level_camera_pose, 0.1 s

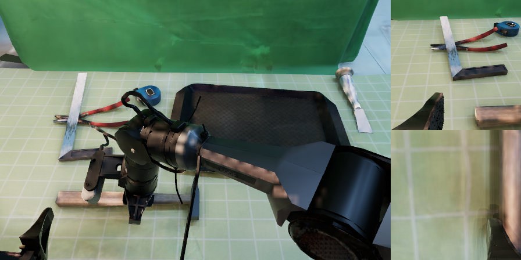R -107 507 262, -18 98 7, 1 -7 100, 23. L -266 384 172, 5 25 97, 100 4 -6, 100. Camera 528, 1 75 66, 100 -2 0
R473627315482598507501493600023 L434596293505525597600504494100

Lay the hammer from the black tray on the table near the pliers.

R473629316482598508501492600060
